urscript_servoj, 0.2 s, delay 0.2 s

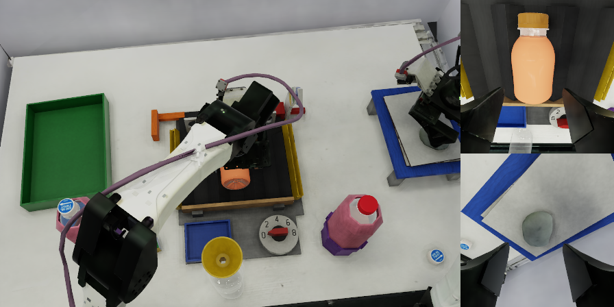R joints -16 119 110 -78 -10 -65, 382 -424 133, 11 14 -98, 76 -65 -1, 76. L joints -42 124 110 -59 -15 -40, 361 14 102, 38 1 -93, 1 -100 0, 83. Camera 5 46 888, 43 -3 -90, -10 -99 -2
servoj([-0.2799, 2.0778, 1.9258, -1.3595, -0.1686, -1.1361]) # right
rq_move(32) # right
servoj([-0.7295, 2.1655, 1.9228, -1.0357, -0.2535, -0.6958]) # left
rq_move(12) # left

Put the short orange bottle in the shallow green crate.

rq_move(34) # right
servoj([-0.7117, 2.2140, 1.8371, -0.8990, -0.2518, -0.6667]) # left
rq_move(16) # left
